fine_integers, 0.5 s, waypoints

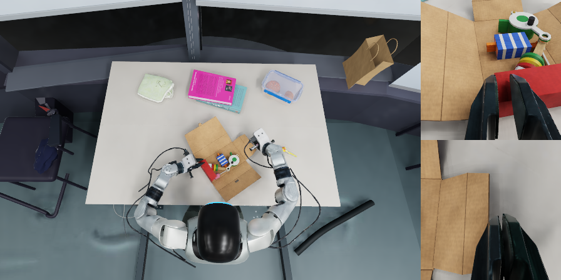R 416 -186 63, 57 38 -73, 56 -83 1, 0. L 307 64 58, 37 -84 -39, -91 -41 0, 11. Camera 57 32 1079, 33 -1 -94, 2 -100 1
41626,-18569,6257,-26165,-8155,-10429,0,30691,6363,5819,18599,-12038,12219,1073

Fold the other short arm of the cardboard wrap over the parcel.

43336,-22080,3431,-25769,-5727,-12853,0,30671,6352,5339,18824,-12023,12015,1056
